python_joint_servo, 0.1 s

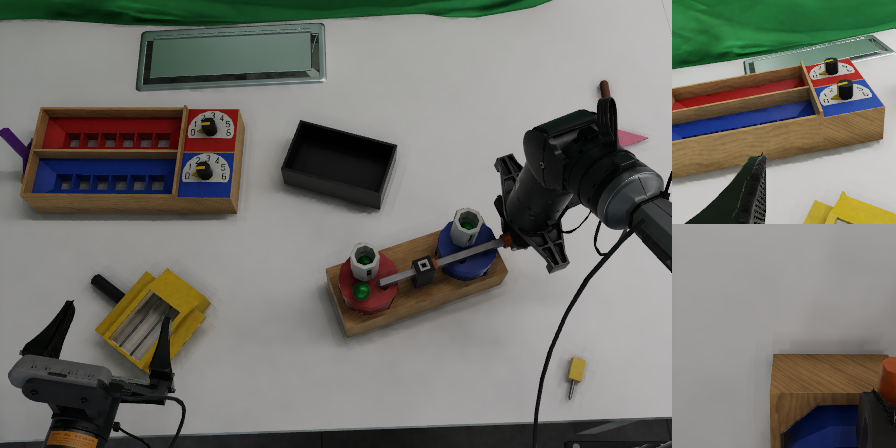R joints 17 95 -65 0 63 93, 285 -193 100, 0 0 -100, -96 -30 0, 17. L joints -5 2 0 -3 15 12, 180 272 165, 96 -13 -23, -17 -97 -16, 100. Camera -13 15 858, 39 2 -92, -4 -100 -4
right.servo_j([0.291, 1.655, -1.134, 0.006, 1.106, 1.624])
right.gripper.move(0.017)
left.servo_j([-0.081, 0.035, 0.000, -0.059, 0.263, 0.211])
left.gripper.move(0.100)

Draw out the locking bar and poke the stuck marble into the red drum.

right.servo_j([0.224, 1.637, -1.115, 0.008, 1.106, 1.581])
right.gripper.move(0.003)
